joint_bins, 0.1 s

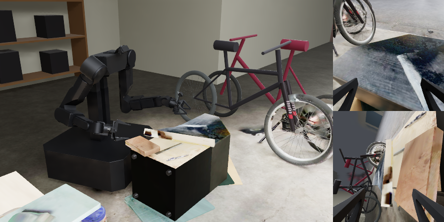R joints 34 4 -27 -117 -85 12 47, 241 -264 101, 88 44 -19, 2 -41 -91, 74. L joints -3 -6 2 105 5 0 -32, 450 240 83, 94 1 -34, 1 -100 -1, 99. Camera 982 -1671 802, -32 88 -34, 94 34 0

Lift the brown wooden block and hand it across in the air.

133 129 127 135 113 136 135 190 128 128 128 128 128 128 128 253
